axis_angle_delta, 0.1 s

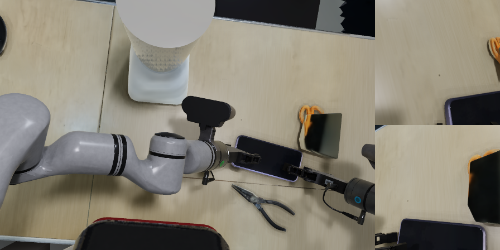R 190 -331 31, 26 47 -85, -5 -87 -49, 64. L 218 -190 32, 11 -54 -83, -27 -82 50, 66. Camera 161 10 848, 13 -9 -99, 8 -99 10

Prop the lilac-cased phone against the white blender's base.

right position: 0.1 0.5 0.3; rotation: -0.14 0.46 0.88 0.2; gripper: 6.6
left position: -0.1 -0.3 0.2; rotation: 0.81 0.31 0.50 0.2
